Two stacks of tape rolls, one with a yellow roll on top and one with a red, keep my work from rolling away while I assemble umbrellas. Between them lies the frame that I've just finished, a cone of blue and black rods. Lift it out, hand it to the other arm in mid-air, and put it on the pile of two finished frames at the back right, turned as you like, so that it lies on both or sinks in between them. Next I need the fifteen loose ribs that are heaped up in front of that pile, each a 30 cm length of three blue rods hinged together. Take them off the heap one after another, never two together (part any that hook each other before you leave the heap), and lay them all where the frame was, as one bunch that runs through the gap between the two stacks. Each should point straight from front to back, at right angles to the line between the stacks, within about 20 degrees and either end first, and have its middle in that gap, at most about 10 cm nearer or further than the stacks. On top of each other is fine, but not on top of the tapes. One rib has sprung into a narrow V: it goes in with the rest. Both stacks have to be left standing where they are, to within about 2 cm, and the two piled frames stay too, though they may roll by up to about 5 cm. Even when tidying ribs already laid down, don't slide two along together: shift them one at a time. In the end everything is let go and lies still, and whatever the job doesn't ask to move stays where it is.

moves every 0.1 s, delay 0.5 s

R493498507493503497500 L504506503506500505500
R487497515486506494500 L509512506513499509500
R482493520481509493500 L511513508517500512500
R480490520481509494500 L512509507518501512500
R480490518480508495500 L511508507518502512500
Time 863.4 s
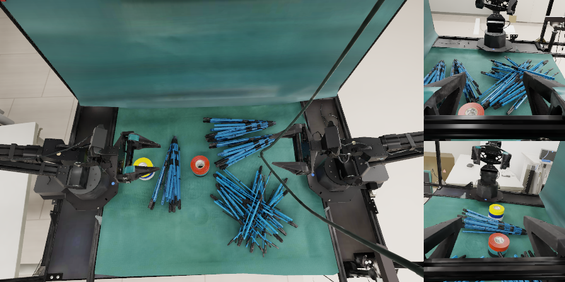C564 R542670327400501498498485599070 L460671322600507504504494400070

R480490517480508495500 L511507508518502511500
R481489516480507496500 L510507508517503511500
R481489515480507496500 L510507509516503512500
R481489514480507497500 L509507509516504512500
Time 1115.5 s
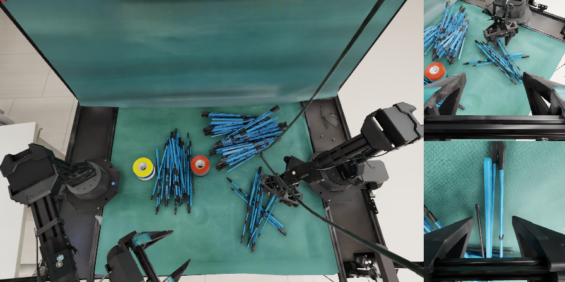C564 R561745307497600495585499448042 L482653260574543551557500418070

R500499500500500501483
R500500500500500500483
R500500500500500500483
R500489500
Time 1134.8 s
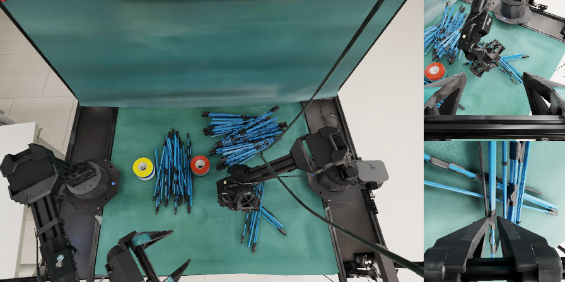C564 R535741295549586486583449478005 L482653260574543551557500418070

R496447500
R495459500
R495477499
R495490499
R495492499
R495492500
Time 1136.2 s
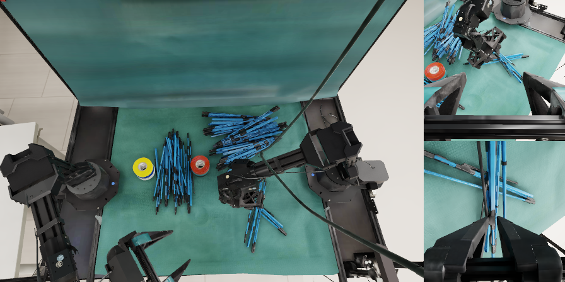C564 R535727295549586486583449479005 L482653260574543551557500418070

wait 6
R481486506501498506496
R462472512503496512496
R448464518504495517496
R445464521505495518496
R449479522505496516496
R454493520504496513496
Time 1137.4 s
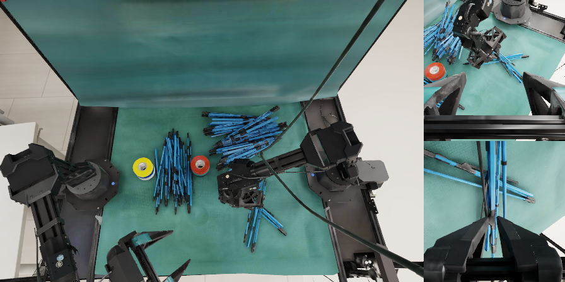C564 R533725295547587487585451479005 L482653260574543551557500418070

R456501518504496513496
R469504514503498509496
R469504515502498509496
R463504515502497511496
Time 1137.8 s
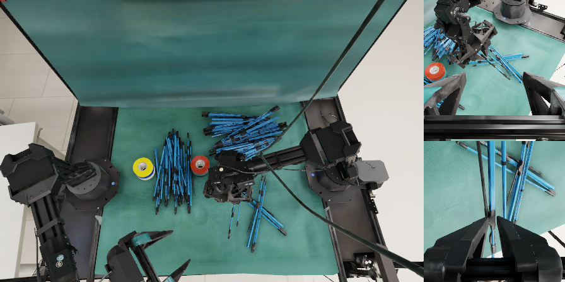C564 R515712299528596493594472483005 L482653260574543551557500418070

R457504518503497513496
R469504515503498509496
R469505515502497509496
R463507516502496511496
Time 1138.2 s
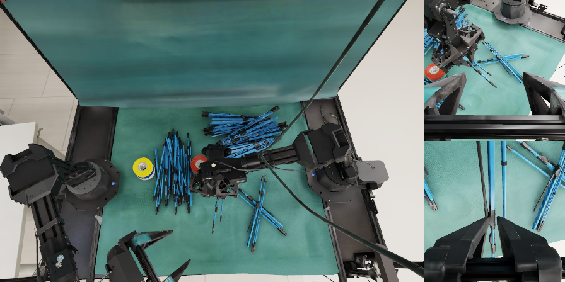C564 R503711303515599496598485486005 L482653260574543551557500418070

R457509519502496514496
R469507516502498510496
R469509516502498510496
R464511516502497512496
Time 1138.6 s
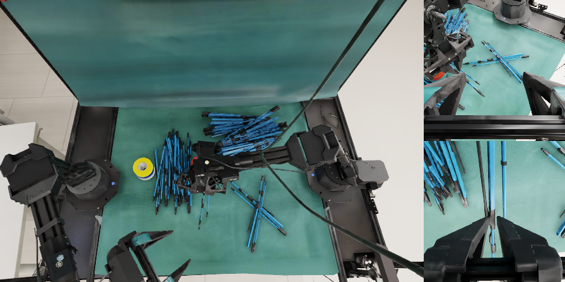C564 R491712306502600498599497489005 L482653260574543551557500418070

R458513518502496513496
R468510516502497510496
R469512517502498510496
R464514517502497512496
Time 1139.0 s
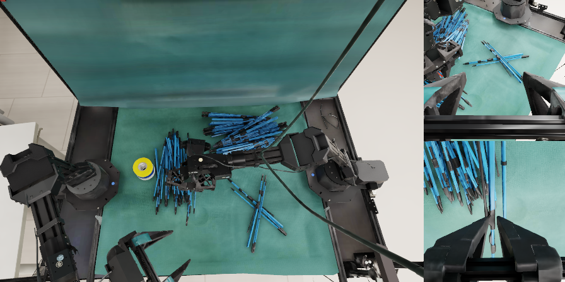C564 R480714309489599499599511492005 L482653260574543551557500418070

R461516517502496513496
R469512516502497511496
R479515514501498508496
R485517510501499505496
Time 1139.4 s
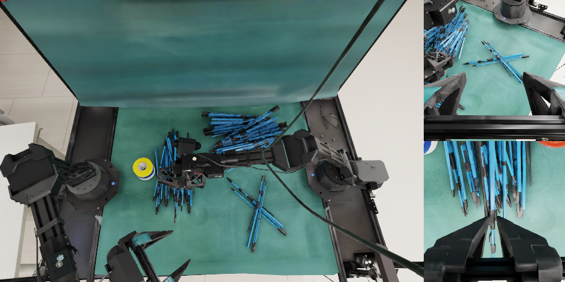C564 R468717312476597499597524496005 L482653260574543551557500418070

R489520508501499504496
R491520508501499502496
R493516507501498502496
R495515508
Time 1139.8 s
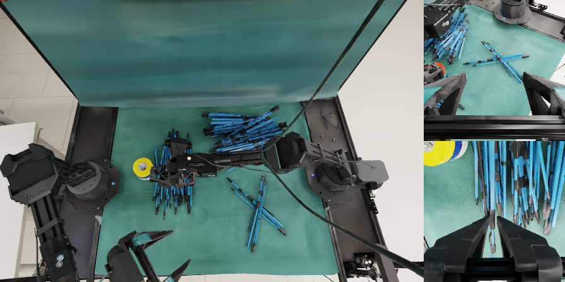C564 R458722315464593499593536499005 L482653260574543551557500418070

R494511508501499502496
R495512509
R496513508501499502496
R496512508
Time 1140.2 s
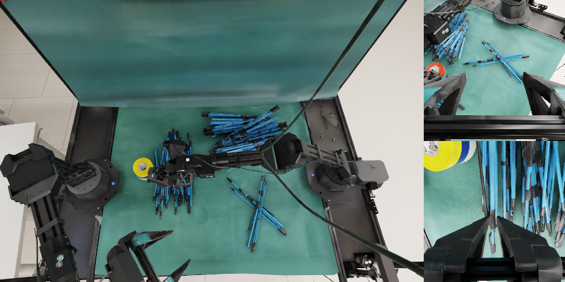C564 R455728315462592498592538500005 L482653260574543551557500418070

R497509508
R498507507
R499506507
R499505506
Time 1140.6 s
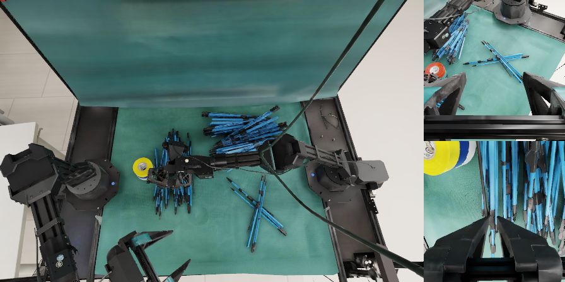C564 R453730316460592498592540500005 L482653260574543551557500418070

R499504506
R499504506
R500503506
R500502504
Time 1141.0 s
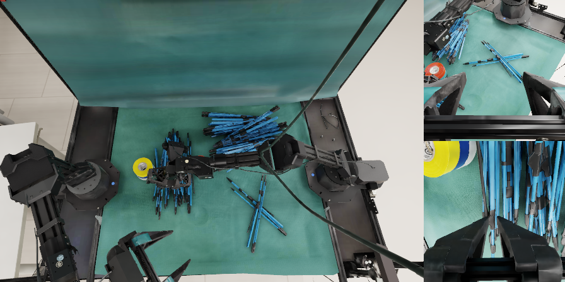C564 R453732316459591498591541500005 L482653260574543551557500418070

R500502502
hold
hold
hold
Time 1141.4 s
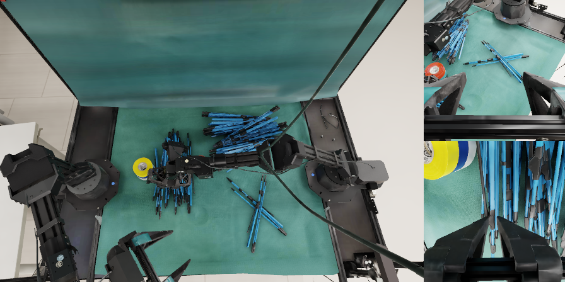C564 R453732317459591498591541501005 L482653260574543551557500418070

R500500500501500500514
R500500500501500500514
R500500500500500500510
hold
hold
